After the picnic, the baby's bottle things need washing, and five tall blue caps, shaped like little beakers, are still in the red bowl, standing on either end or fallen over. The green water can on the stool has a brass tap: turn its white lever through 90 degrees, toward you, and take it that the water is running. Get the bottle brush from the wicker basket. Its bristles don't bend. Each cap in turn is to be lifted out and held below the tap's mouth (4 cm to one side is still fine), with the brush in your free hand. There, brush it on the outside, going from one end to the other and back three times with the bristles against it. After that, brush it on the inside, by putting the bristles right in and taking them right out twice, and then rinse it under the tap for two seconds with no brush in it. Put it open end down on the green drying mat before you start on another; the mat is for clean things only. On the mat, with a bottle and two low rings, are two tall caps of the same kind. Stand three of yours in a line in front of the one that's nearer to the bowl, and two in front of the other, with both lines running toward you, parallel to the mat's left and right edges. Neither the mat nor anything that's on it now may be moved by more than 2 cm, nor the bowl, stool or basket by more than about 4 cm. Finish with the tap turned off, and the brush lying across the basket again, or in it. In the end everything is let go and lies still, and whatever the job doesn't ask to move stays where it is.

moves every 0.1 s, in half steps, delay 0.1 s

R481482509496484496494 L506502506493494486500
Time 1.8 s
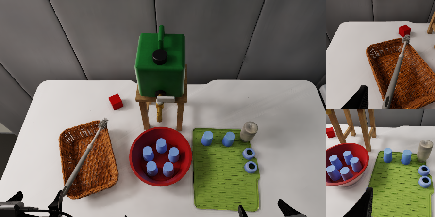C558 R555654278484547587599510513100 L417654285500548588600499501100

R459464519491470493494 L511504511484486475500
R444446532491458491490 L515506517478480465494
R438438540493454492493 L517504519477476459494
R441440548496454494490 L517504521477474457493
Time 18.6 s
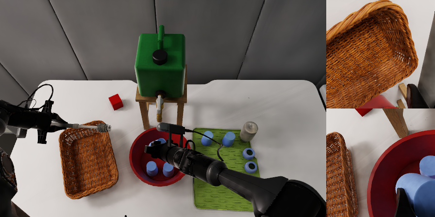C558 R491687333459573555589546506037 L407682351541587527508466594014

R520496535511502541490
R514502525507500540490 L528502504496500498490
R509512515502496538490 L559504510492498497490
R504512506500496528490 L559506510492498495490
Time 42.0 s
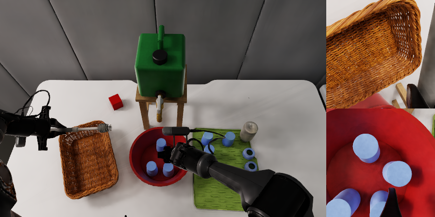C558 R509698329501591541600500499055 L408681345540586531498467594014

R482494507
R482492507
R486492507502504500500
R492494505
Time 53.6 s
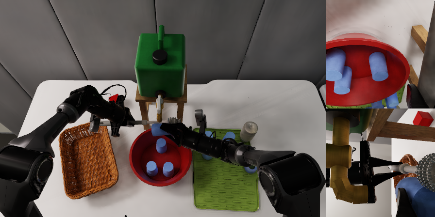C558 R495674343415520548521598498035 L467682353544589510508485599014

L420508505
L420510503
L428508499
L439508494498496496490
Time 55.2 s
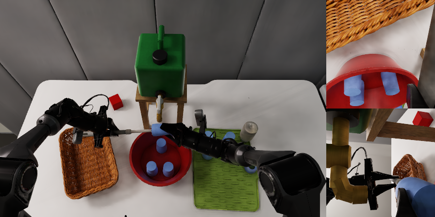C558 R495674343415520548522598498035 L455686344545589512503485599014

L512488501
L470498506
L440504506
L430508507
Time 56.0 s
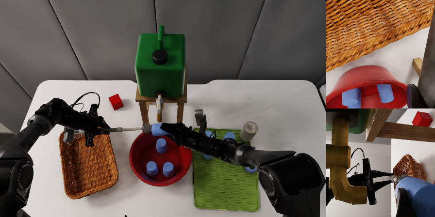C558 R495674343415520548522598498035 L446686347543589516503481598014

L541496485
L569490483496500496490
L579486487
L579480489
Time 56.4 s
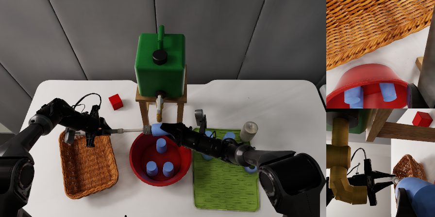C558 R495674343415520548522598498035 L448687346545589513503484599014

L570480493
L542484497
L516486503
L472496506
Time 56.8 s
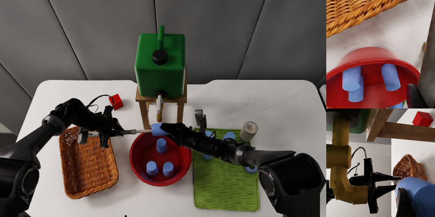C558 R495674343415520548522598498035 L459685344545589512503486599014

L440504508
L430506507
L430510501
L440510496
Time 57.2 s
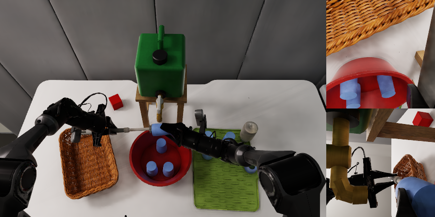C558 R495674343415520548521598498035 L451686347543589515503482598014

L449510493
L459512493
L467512490
L481510489496502496490
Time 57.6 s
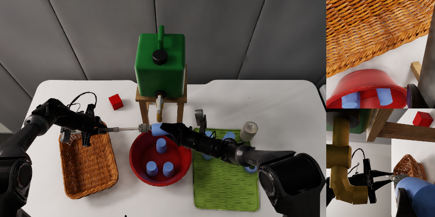C558 R495674343415520548521598498035 L443686347543589516502481598014

L485508489496502496490
L487508489496502496490
L485508489496502496490
L483508489
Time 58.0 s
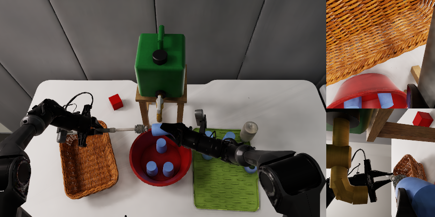C558 R495674343415520548521598498035 L439688347543589516502481598014

L483508491
L485506491
L491504491
L497502492
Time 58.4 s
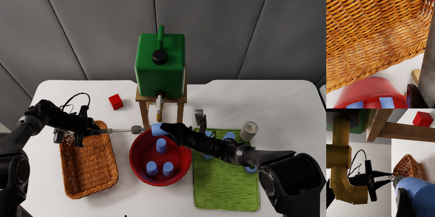C558 R495674343415520548521598498035 L436688347543589515503482598014

L501502492
L503502492
L501500492
L501502492
L502502494
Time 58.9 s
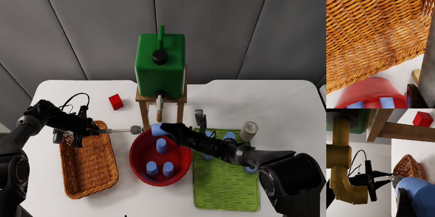C558 R495674343415520548521598498035 L436688347544589515503482598014

L502502494
L502502496
hold
hold
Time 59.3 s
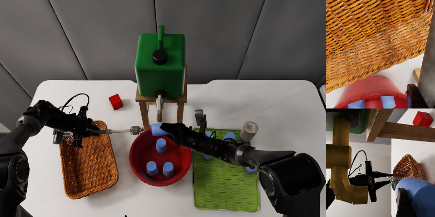C558 R495674343415520548521598498035 L436688346545588514503483598014

hold
L472492506504500502490
L443484514510502501490
L435480518512502503490
L427474521516504505490
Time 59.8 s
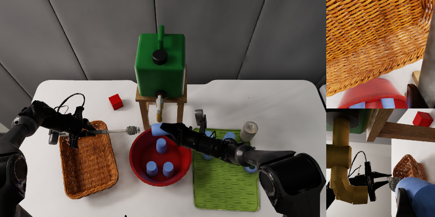C558 R495674343415520548521598498035 L432688346545588515503482598014

L423472521518504505490
L429474517516506505490
L427472515516506507490
L425470511516506507490
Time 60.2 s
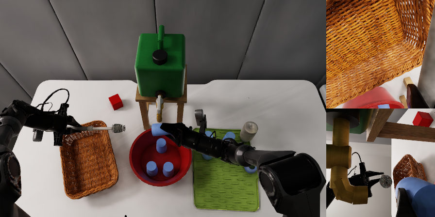C558 R495674343415520548521598498035 L419685349543588522505474596014

L428472509516504507490
L454480507512504505490
L480486507508502501490
L494490506
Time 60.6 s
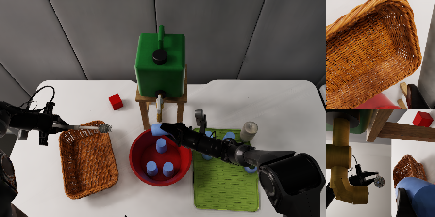C558 R495674343415520548521598498035 L409682349541587527507468594014

L499490508
L497492508
L497492508
R523510484497500488490 L498494506
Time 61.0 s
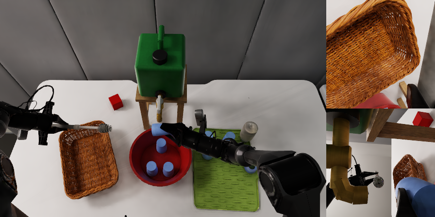C558 R495674343415520548521598498035 L409682349542587527507467594014

R548518467494500476490 L498496504
R560528460494502470490
R567530484500512468490
R571526509508520467490
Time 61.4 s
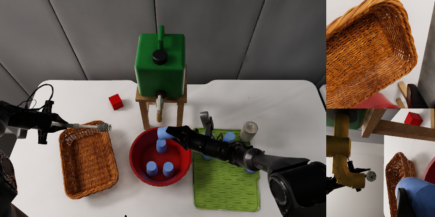C558 R502675339417528549530595497035 L408681350541587528507466594014

R576520535516528467490
R579516547520534467490
R583516551520536467490
R587516550518538467490
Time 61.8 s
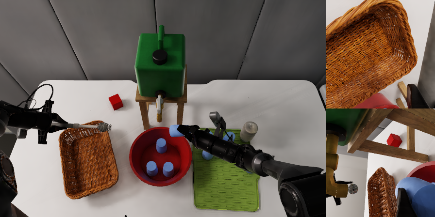C558 R512677344430535562545589500035 L408681350541587528507466594014

R593518540512536463490
R598520530508534461490
R571520515504524472490
R572522503500522472490
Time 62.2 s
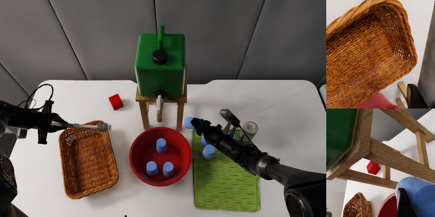C558 R525678350449540576561580498035 L408681350541587528507466594014

R580524497498522468490
R570522495496518472490
R575526489492518470490
R581528483488520467490
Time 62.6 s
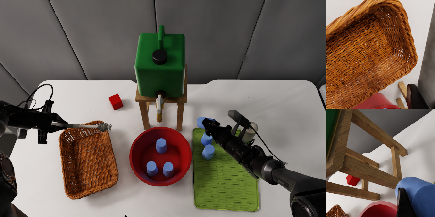C558 R535679351462545581570571493035 L408681350541587528507466594014

R569526483490516471490
R573532475484516471490
R576534467482516469490
R566530468482514473490
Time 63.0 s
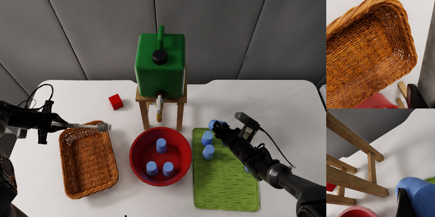C558 R547682348479554581580558483035 L408681350541587528507466594014

R563536458476510473490
R563540448470510472490
R549536453474506478490
R536542442469500480490
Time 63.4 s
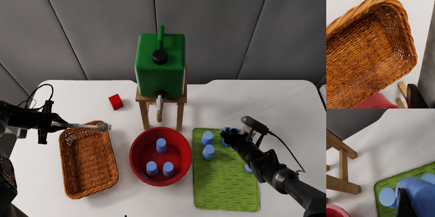C558 R556686343492564576586543473035 L408681350541587528507466594014

R524544432463496484490
R501546428457486489490
R479544427456476495490
R446534441460468507490
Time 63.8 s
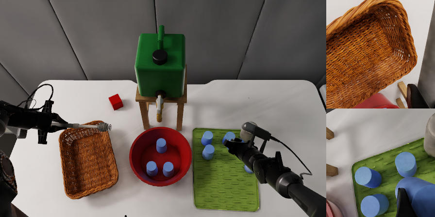C558 R559692333496578563590530469035 L408681350541587528507466594014

R419520457467462518490
R443514482477474510490
R472518498484484497490
R503524510487494485490
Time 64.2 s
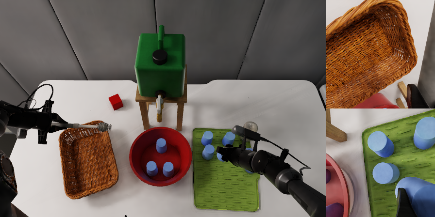C558 R551694328483585549593531478035 L408681350541587528507466594014

R519526515489498479490
R525528516488500477490
R529528516490502475490
R531532516490504473490
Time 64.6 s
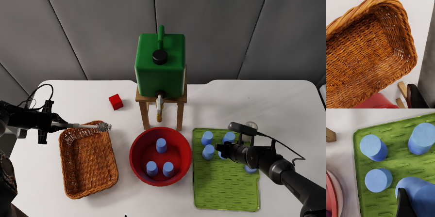C558 R553696331492588546595520479035 L408681350541587528507466594014

R533536516490504471490
R533546516490504473490
R529550514492504476490
R523546511493502482490
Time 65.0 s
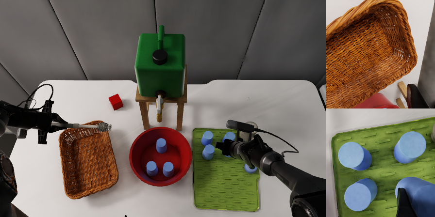C558 R558701335505590544597506476035 L408681350541587528507466594014

R514540505495502488490
R506534504496500494490
R502532500
R502530498
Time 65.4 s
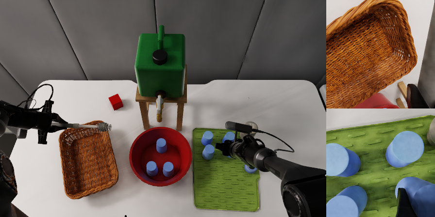C558 R560706336511590543597500475035 L408681350541587528507466594014

R502530496
R504530494
R503532492
R505528490496500496490
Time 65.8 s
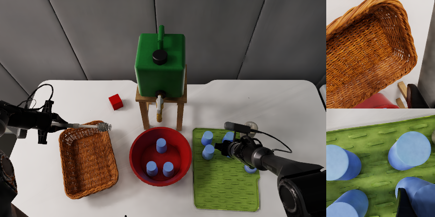C558 R560709338510589544597501475035 L408681350541587528507466594014

R505522488494500496490
R505518488494500496490
R503516488494498496490
R503516488494500496490
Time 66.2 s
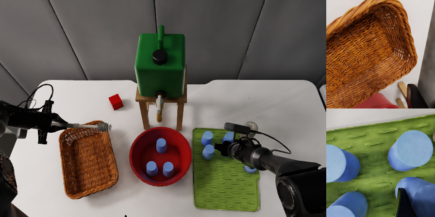C558 R560710338511589544597501475035 L408681350541587528507466594014

R503516488494500496490
R505512490
R505508492
R506504494
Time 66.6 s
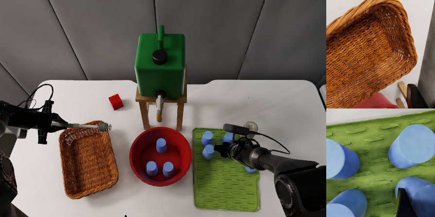C558 R560711337511590542597500475035 L408681350541587528507466594014

R504502498
hold
hold
hold
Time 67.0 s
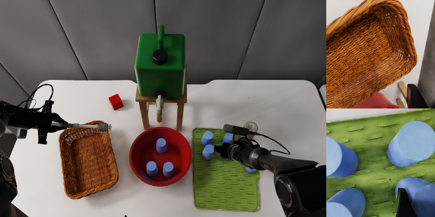C558 R560712336511590542597499475035 L408681350541587528507466594014

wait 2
R500500500500500500522
R500500500500500500522
R498500500500500500518
hold
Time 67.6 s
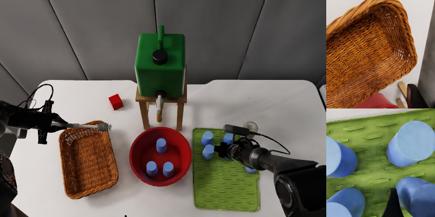C558 R560712336512590542597499475054 L408681350541587528507466594014

hold
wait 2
R498464496
R497430490502500498500
R471422490502492500500
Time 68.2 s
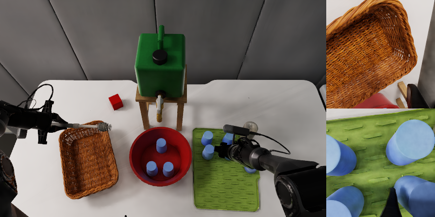C558 R560710335512590541597498476055 L408681350541587528507466594014

R441430494500486504500
R434450496500484504500
R424464499500480504500
R418476499500480504500
